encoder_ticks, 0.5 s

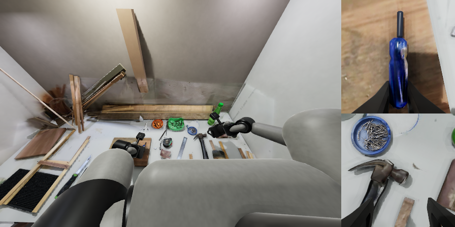R joints -11 73 -38 -126 63 36 15, 432 -220 125, 46 21 -86, 43 -90 0, 56. L joints 38 46 14 -143 31 73 -2, 324 261 42, 31 -8 -95, -26 -97 0, 18. Torso joints 709. Base. Camera 63 61 677, 70 0 -72, 0 -100 0
1917,2884,1614,618,2765,2459,2220,56,2485,2570,2206,425,2406,2874,2025,18,709,0,0,2048

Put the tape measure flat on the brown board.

1917,2884,1614,618,2765,2459,2220,57,2485,2572,2206,425,2411,2867,2030,43,709,0,0,2048
